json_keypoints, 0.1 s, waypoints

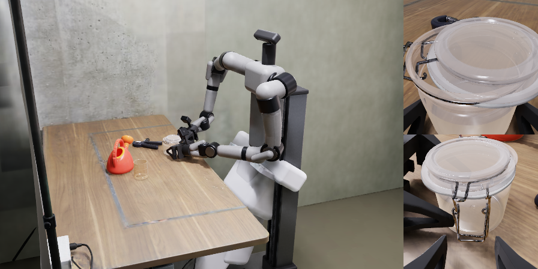R 305 -300 32, 78 54 -34, 57 -82 0, 41. L 354 -242 28, 40 -89 -23, -91 -41 0, 77. Camera 940 1687 839, -33 -88 -34, -93 36 0
{"right": {"points": [211.5, -364.0, 71.8, 287.1, -274.5, 31.6, 321.9, -325.0, 31.4]}, "left": {"points": [305.8, -135.1, 56.2, 309.3, -261.5, 28.3, 398.0, -221.6, 28.3]}}

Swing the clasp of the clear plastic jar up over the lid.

{"right": {"points": [218.7, -359.4, 73.9, 294.5, -270.2, 33.8, 328.9, -320.2, 33.4]}, "left": {"points": [305.4, -134.9, 55.4, 312.5, -260.0, 28.4, 394.4, -222.9, 28.1]}}
